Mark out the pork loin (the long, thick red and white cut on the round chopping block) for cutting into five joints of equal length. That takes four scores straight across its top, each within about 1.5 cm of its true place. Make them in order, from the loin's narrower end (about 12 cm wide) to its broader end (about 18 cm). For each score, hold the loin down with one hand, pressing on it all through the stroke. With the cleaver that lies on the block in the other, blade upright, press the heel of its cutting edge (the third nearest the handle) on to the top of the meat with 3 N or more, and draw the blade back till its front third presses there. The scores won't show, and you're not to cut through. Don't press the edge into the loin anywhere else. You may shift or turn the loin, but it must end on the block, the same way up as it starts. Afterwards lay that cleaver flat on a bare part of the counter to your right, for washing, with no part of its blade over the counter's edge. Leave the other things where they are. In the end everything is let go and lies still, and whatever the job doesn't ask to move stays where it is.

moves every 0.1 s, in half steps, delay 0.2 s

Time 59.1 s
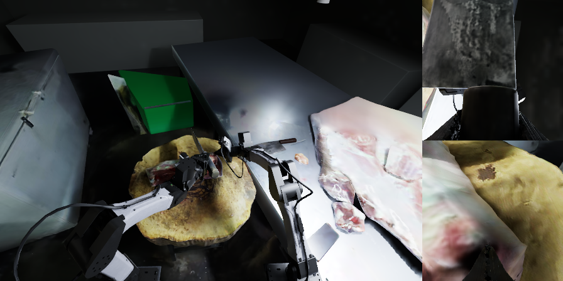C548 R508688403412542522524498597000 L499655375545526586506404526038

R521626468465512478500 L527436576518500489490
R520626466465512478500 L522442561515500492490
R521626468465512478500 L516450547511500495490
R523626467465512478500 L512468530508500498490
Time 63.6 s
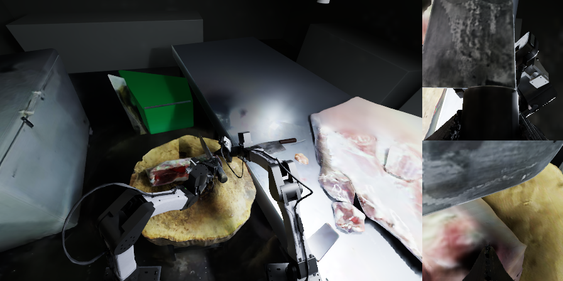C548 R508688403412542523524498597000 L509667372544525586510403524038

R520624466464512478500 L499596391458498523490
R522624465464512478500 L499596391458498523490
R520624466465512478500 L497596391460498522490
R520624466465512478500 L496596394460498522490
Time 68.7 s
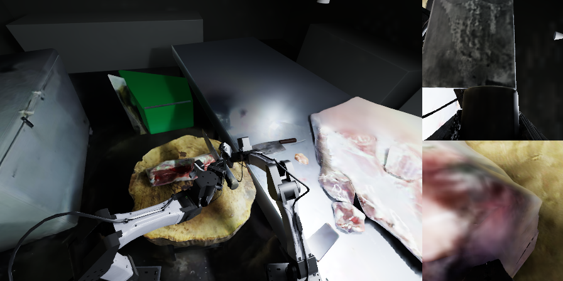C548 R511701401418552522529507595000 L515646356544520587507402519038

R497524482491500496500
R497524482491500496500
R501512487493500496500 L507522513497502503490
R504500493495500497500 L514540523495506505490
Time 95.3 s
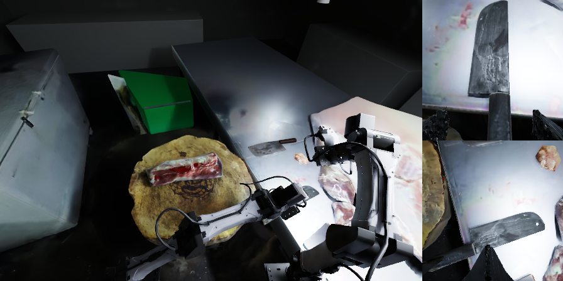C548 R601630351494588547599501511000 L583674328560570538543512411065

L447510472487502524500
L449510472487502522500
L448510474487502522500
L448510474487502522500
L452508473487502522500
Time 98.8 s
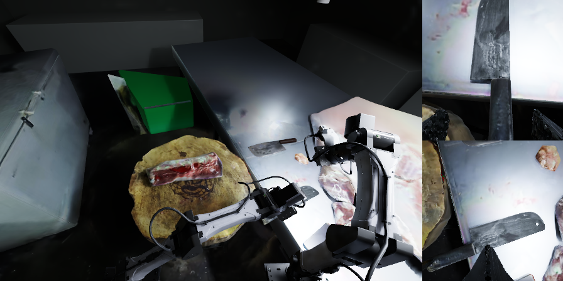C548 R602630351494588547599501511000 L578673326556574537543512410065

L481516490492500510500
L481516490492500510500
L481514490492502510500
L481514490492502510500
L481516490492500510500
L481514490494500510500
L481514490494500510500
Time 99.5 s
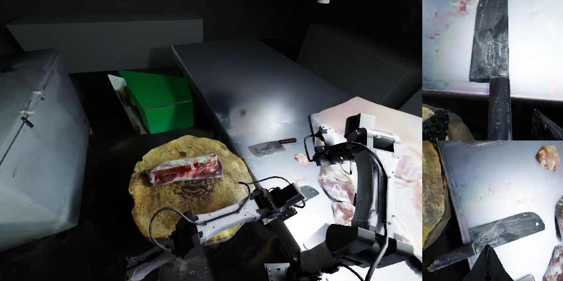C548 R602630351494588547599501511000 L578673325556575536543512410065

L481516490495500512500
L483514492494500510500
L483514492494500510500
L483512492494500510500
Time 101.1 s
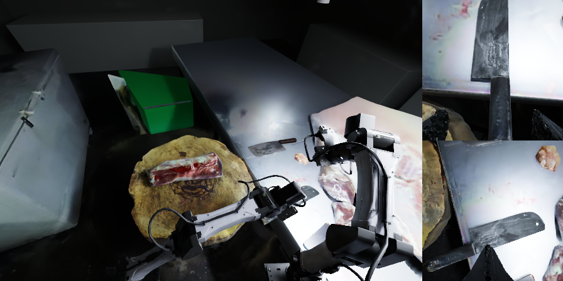C548 R602630351494588547599501511000 L577670325556575536543512410065

L488536493495502512500
L488536493495502512500
L488536493495500512500
L488534493494500510500
L488534493494500510500
L488530493494502510500
L493514496497502505500
L495510495
L495510495
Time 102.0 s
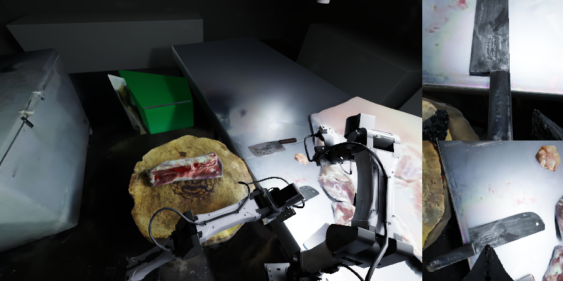C548 R602630351494588547599501511000 L576673325554577535542512410065

L495506497
L495504497
L495504497
L495504497
L495504497
L495504497
L495504497
L495504497
L495502497
L498496499
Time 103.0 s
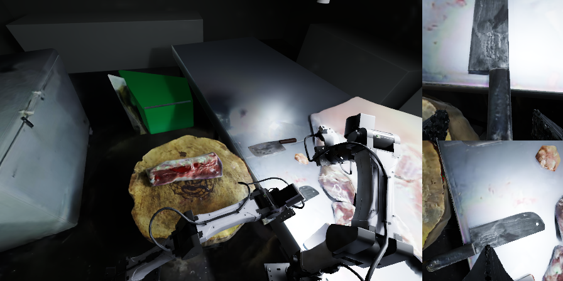C548 R602630351494588547599501511000 L576675325553577535542512410065

L498496499
L498496499
L498496499
L498496499
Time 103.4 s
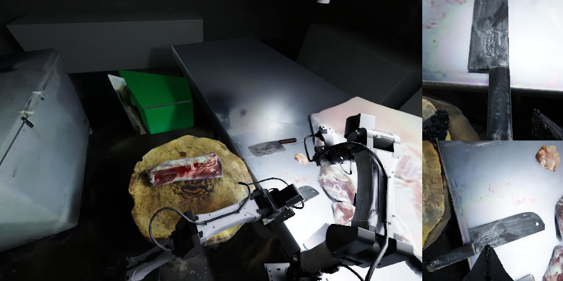C548 R602630351494588547599501511000 L576675325552578535542512410065

L498496499
L498496499
L498496499
L498496499
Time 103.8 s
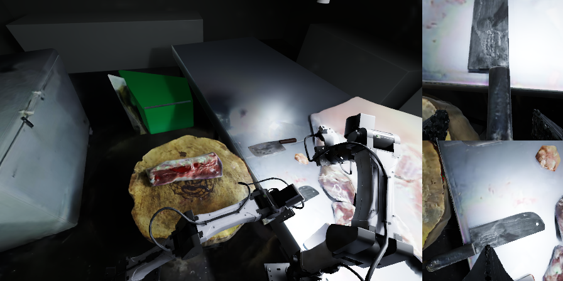C548 R602630351494588547599501511000 L576675324553578535542512410065

L498496499
L498496499
L498496499
L498496499
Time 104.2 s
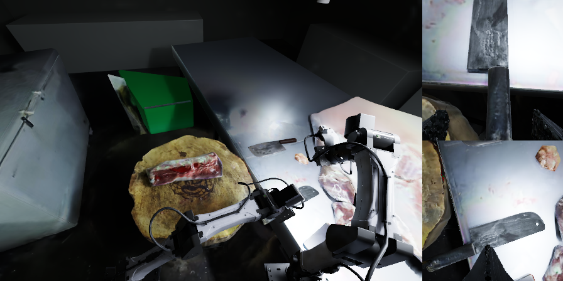C548 R602630351494588547599501511000 L576675324553578534542511410065

done
